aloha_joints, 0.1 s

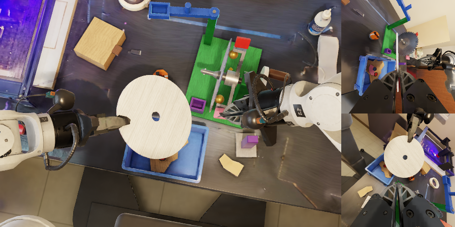R joints -4 -20 -4 -118 27 -2 57, 324 -71 219, -4 65 -76, 80 47 37, 0. L joints -15 21 46 -135 -129 32 1, 278 132 200, 38 -78 -49, 5 -51 86, 4. Camera 107 1 1068, 23 4 -97, 18 -98 0
[-0.253, 0.360, 0.803, -2.360, -2.257, 0.554, 0.024, 0.05, -0.068, -0.356, -0.078, -2.061, 0.466, -0.028, 0.994, 0.00]

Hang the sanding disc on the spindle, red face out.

[-0.256, 0.302, 0.663, -2.393, -2.377, 0.562, 0.198, 0.00, -0.093, -0.271, -0.074, -1.989, 0.507, -0.164, 0.970, 0.00]
